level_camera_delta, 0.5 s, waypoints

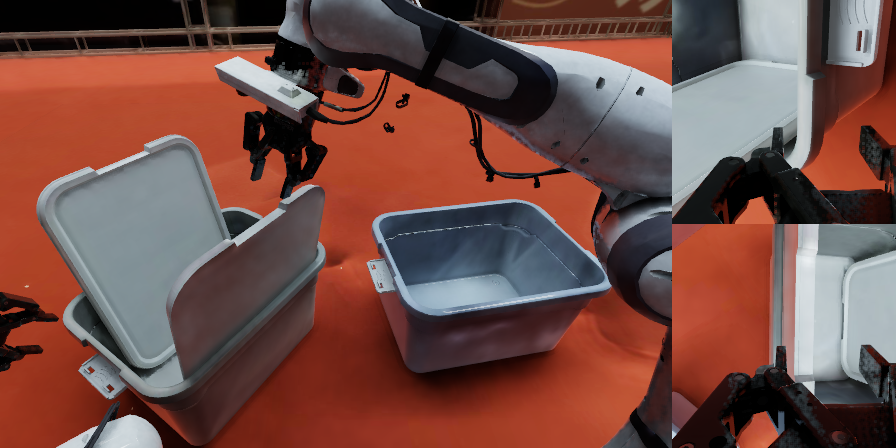R -105 316 536, -33 94 -10, -82 -23 52, 58. L -536 579 445, 38 72 58, -40 69 -60, 59. Camera 885, 0 59 80, 100 0 0

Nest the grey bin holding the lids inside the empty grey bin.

R506487594523470520501 L500500500500500500499
